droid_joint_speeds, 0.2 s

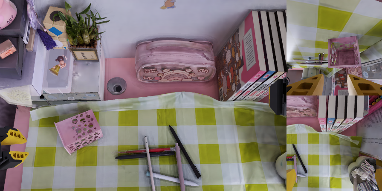R joints -12 78 97 -84 -7 -11, 274 -270 305, 44 3 -90, 1 -100 -3, 94. L joints 44 102 68 -80 36 -53, 232 317 107, 18 -65 -74, 96 26 0, 27. Camera 61 31 813, 39 -1 -92, -2 -100 0

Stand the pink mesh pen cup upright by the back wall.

[0.00, 0.00, 0.00, 0.00, 0.00, 0.00, 0.00, -0.22, -0.46, -0.77, 0.71, 0.26, -0.66, 0.72]
